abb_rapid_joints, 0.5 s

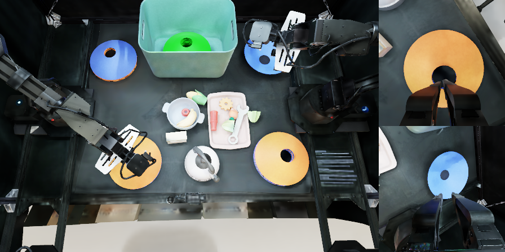R joints -5 -29 31 -29 82 11, 117 -255 225, 48 5 -87, 86 -22 46, 13. L joints -35 -5 34 -1 52 0, -185 205 83, -8 -12 -99, -81 58 0, 0. Camera -318 18 814, 31 -1 -95, -1 -100 1
T_ROB_R: MoveAbsJ [-5.0,-28.9,31.4,-28.7,82.2,11.2], vmax, fine, tool0;
T_ROB_R: g_MoveTo 13.5;
T_ROB_L: MoveAbsJ [-34.7,-4.7,33.5,-1.0,52.2,0.3], vmax, fine, tool0;
T_ROB_L: g_MoveTo 0.0;

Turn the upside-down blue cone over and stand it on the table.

T_ROB_R: MoveAbsJ [12.6,-30.7,50.4,-40.7,83.2,28.5], vmax, fine, tool0;
T_ROB_R: g_MoveTo 33.5;
